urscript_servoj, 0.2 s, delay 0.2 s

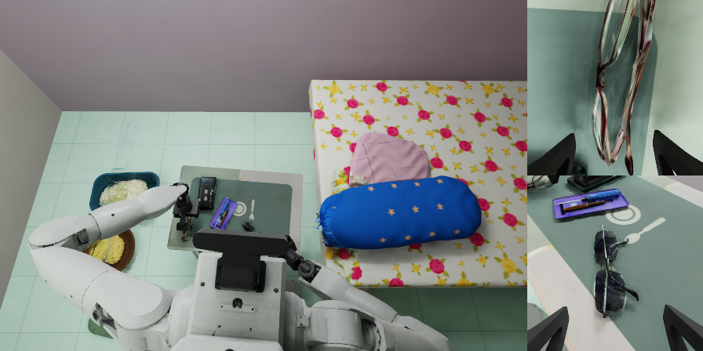R joints 15 -57 47 122 -26 -6 -7, 295 -78 65, 57 67 -48, 76 -65 1, 75. L joints 50 64 -89 -104 -41 -39 58, 397 296 22, -16 -2 -99, -5 100 -1, 60. Camera 34 -45 1362, 40 2 -92, 7 -100 1
servoj([0.2623, -0.9909, 0.8177, 2.1216, -0.4535, -0.1116, -0.1214]) # right
rq_move(42) # right
servoj([0.8693, 1.1252, -1.5581, -1.8092, -0.7241, -0.6831, 1.0168]) # left
rq_move(86) # left

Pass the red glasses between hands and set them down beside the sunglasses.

rq_move(41) # right
servoj([0.8597, 1.1134, -1.5625, -1.7937, -0.7365, -0.6799, 1.0053]) # left
rq_move(101) # left
